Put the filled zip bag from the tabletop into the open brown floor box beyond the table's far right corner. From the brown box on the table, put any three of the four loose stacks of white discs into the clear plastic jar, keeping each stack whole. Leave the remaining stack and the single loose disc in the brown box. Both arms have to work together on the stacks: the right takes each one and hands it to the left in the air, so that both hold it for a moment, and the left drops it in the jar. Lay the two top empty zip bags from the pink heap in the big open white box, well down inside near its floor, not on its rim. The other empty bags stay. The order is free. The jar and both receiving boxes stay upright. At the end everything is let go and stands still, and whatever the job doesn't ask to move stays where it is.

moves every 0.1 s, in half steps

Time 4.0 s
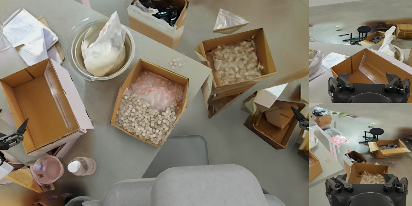C578 R619739300465556575591502541090e618707156 L392736289525555580595503468090e404709149

R477506515498492493493
R454510531495482488493
R422516551493470481494e577436560
R406520561492464477500e592420588
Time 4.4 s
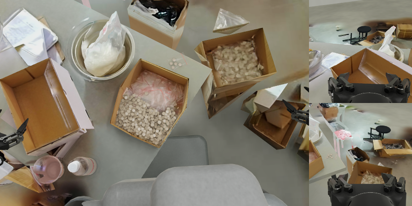C578 R612740306463560571587496549083e625702162 L392736289525555580595503468090e404709149

R389528563488456474500
R386528568489456472500
R382524573491456473500
R380522575491454473500e572460690
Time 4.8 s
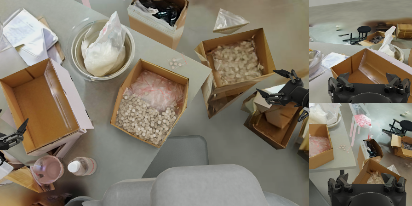C578 R590746321458574552565485574083e644693192 L392736289525555580595503468090e404709149

R384522576491454473500e552470705
R385526572489456472500
R381526571494450478493
R422518543497468489493
